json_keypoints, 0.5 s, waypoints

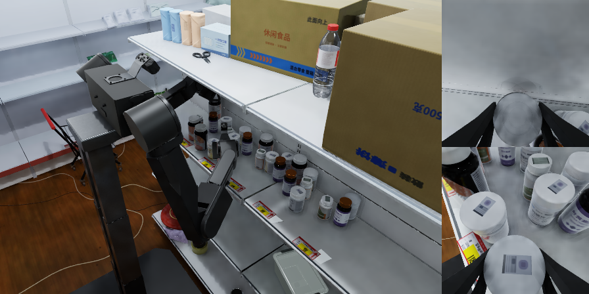R 383 -6 68, 39 66 -64, 86 -51 0, 53. L 555 298 148, 71 8 -70, 10 -99 0, 49. Camera -298 -921 870, 49 67 -56, 81 -59 0
{"right": {"points": [336.3, -85.4, 144.6, 351.6, 12.7, 68.0, 414.5, -24.3, 67.9]}, "left": {"points": [469.7, 289.4, 231.4, 558.9, 264.1, 147.8, 551.7, 332.8, 147.9]}}

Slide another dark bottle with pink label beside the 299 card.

{"right": {"points": [337.0, -84.3, 142.3, 366.3, 5.4, 65.6, 399.9, -14.3, 65.3]}, "left": {"points": [469.8, 289.3, 231.6, 557.0, 284.9, 148.1, 554.1, 311.4, 147.9]}}
